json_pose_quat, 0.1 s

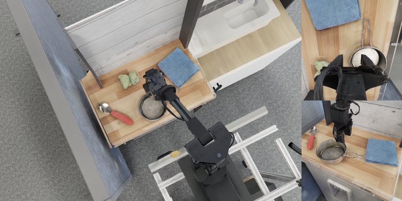R 303 36 63, -1 1 -100, -100 0 1, 43. Camera 128 138 1053, 15 -7 -99, -46 -89 0
{"arm": {"position": [0.303, 0.036, 0.063], "rotation": [0.000, 0.709, -0.705, -0.010], "gripper": 0.043}}

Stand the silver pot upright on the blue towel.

{"arm": {"position": [0.288, 0.015, 0.066], "rotation": [-0.002, 0.723, -0.691, -0.006]}}
